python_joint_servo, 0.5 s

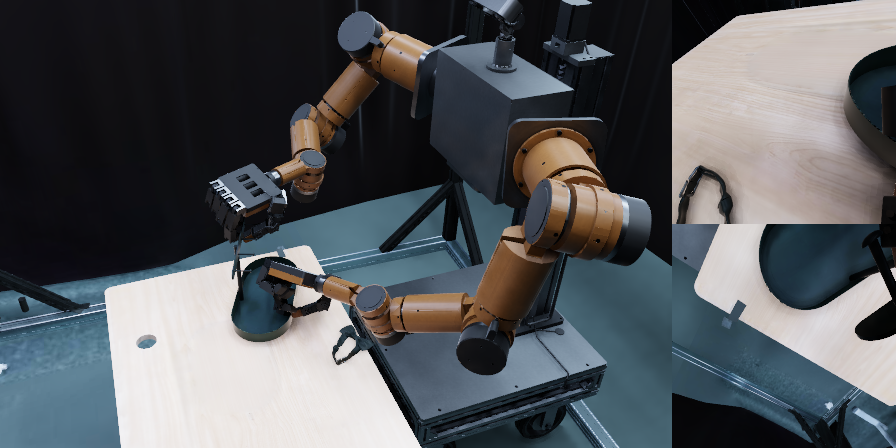R joints 132 -78 24 72 -58 -52 -91, 555 -148 169, 17 -1 -99, -97 17 -17, 0, tips -102 -86 135, -82 -91 132, -54 -92 106, -37 -90 42, -19 -109 35. L joints -104 -98 -74 59 -108 -21 -28, 479 23 21, 35 27 -90, 83 -54 16, 0, tips -101 88 133, -86 96 129, -43 76 98, -37 91 43, -18 109 35. Camera 787 1239 1165, -28 -77 -56, -94 34 0
right.servo_j([2.299, -1.360, 0.418, 1.249, -1.006, -0.906, -1.589])
right.gripper.move(0.000)
right.move_thumb(-0.102, -0.086, 0.135)
right.move_index(-0.082, -0.091, 0.132)
right.move_middle(-0.054, -0.092, 0.106)
right.move_ring(-0.037, -0.090, 0.042)
right.move_little(-0.019, -0.109, 0.035)
left.servo_j([-1.820, -1.713, -1.296, 1.032, -1.882, -0.362, -0.495])
left.gripper.move(0.000)
left.move_thumb(-0.101, 0.088, 0.133)
left.move_index(-0.086, 0.096, 0.129)
left.move_middle(-0.043, 0.076, 0.098)
left.move_ring(-0.037, 0.091, 0.043)
left.move_little(-0.018, 0.109, 0.035)

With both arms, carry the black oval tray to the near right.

right.servo_j([2.295, -1.369, 0.412, 1.236, -1.010, -0.917, -1.590])
right.move_thumb(-0.101, -0.087, 0.135)
right.move_index(-0.082, -0.092, 0.132)
right.move_ring(-0.037, -0.091, 0.042)
right.move_little(-0.019, -0.109, 0.036)
left.servo_j([-1.833, -1.705, -1.259, 1.006, -1.980, -0.343, -0.424])
left.move_thumb(-0.102, 0.088, 0.133)
left.move_little(-0.019, 0.110, 0.034)
